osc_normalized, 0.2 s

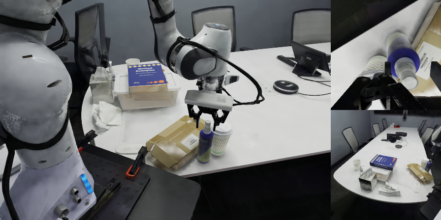R 402 -254 170, 0 -1 -100, -7 100 -1, 55. Camera -231 -366 674, 76 32 -57, 39 -92 0

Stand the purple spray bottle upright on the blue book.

[-0.004, 0.001, -0.021, 0.000, 0.000, 0.000, -0.26]
